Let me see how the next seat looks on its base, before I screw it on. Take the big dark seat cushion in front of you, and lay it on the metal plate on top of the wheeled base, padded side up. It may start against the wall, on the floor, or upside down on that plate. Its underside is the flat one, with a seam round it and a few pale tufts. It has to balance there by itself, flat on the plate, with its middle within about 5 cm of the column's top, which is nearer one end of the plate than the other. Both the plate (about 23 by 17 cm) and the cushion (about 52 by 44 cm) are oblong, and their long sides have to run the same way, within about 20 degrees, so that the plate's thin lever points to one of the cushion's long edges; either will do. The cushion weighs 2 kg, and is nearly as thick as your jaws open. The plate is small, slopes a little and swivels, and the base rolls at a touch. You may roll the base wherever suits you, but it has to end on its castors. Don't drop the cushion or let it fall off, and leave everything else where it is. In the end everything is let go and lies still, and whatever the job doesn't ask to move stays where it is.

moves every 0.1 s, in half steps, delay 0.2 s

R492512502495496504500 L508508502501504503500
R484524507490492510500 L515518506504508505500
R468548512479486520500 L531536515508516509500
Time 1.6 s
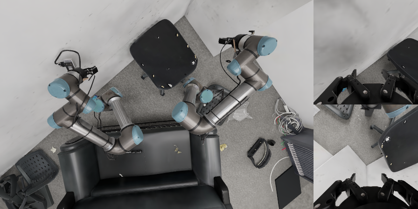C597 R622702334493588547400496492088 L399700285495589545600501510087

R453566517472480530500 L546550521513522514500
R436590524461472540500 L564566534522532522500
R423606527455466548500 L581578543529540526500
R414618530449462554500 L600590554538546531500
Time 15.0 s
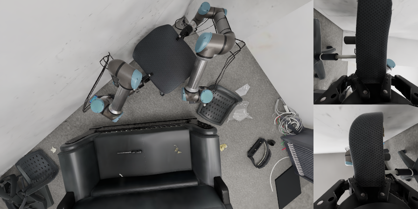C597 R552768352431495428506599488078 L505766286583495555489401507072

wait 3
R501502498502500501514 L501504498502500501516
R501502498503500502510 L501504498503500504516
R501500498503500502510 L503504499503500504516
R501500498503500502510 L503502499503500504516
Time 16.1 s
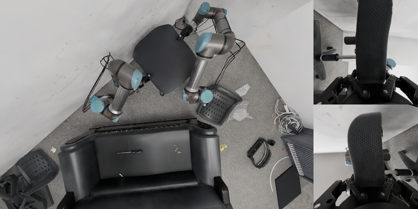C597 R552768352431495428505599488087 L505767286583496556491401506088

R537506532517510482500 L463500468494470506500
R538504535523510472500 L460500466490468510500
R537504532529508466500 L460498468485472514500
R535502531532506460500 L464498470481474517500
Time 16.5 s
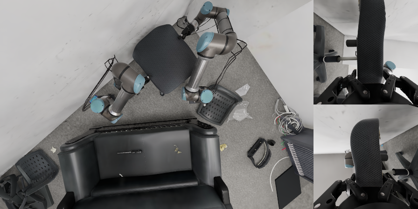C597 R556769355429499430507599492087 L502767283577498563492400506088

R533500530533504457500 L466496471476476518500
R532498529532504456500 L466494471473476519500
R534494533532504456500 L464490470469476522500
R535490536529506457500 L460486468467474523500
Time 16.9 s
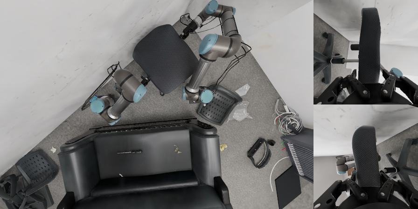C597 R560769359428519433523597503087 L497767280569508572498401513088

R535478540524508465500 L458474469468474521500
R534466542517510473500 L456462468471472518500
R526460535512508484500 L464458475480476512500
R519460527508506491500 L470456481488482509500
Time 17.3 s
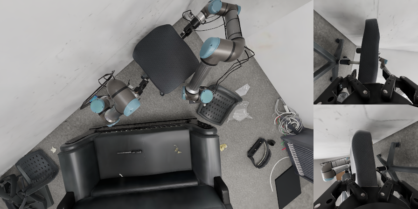C597 R564768363432539438539591513087 L493765277560523576504404526088

R513468519505504496500 L479466488493488505500
R508478511 L488478493496494503500
R504486505 L493486496
R503492504 L497494496
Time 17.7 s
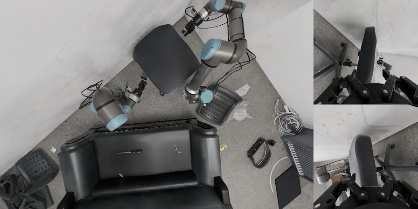C597 R566764366432544441544588515087 L490760274552531579506406533088

R501494503 L497496496
R501496503
hold
hold
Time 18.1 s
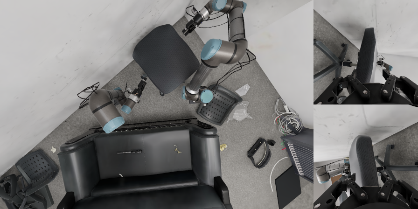C597 R566763367432544442545588515087 L489759274552532580506406534088

hold
hold
hold
hold
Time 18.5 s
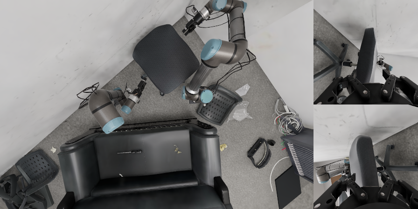C597 R566763367432545442545588515087 L489759274552532579506406534088

hold
hold
hold
hold
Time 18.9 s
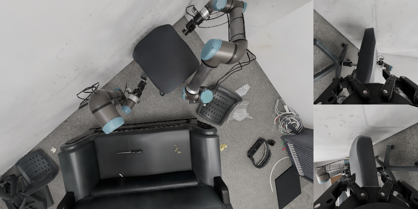C597 R566763367432545442545588515087 L489759274552532579506406534088

hold
hold
hold
hold
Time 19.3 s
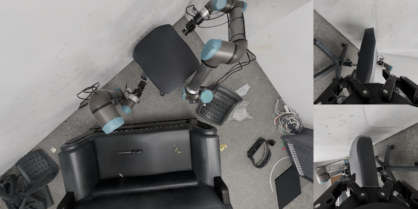C597 R566763367432545442545588515087 L489759274552532579506406534088

hold
hold
hold
hold
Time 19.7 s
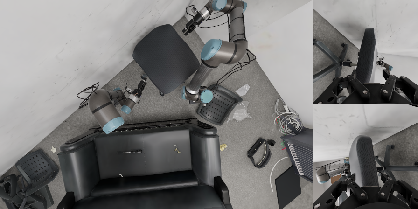C597 R566763367432545442545588515087 L489759274552532579506406534088

done
